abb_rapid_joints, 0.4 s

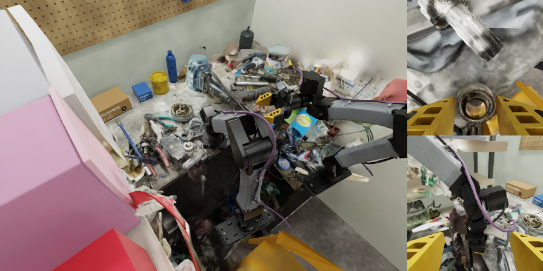R joints 8 69 35 21 -67 -11, 273 -8 251, 25 96 -9, 97 -25 -2, 65. L joints -6 104 58 -33 7 28, 337 145 14, 18 -14 -97, -57 -82 1, 37. Camera -105 425 827, 52 -27 -81, -45 -89 0
T_ROB_R: MoveAbsJ [8.0,69.2,34.8,21.1,-66.8,-11.4], vmax, fine, tool0;
T_ROB_R: g_MoveTo 65.2;
T_ROB_L: MoveAbsJ [-6.4,103.8,57.9,-33.0,6.8,27.7], vmax, fine, tool0;
T_ROB_L: g_MoveTo 37.2;

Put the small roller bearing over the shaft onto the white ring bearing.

T_ROB_R: g_MoveTo 65.1;
T_ROB_L: MoveAbsJ [-6.5,95.3,68.8,-50.8,6.2,24.6], vmax, fine, tool0;
T_ROB_L: g_MoveTo 32.3;
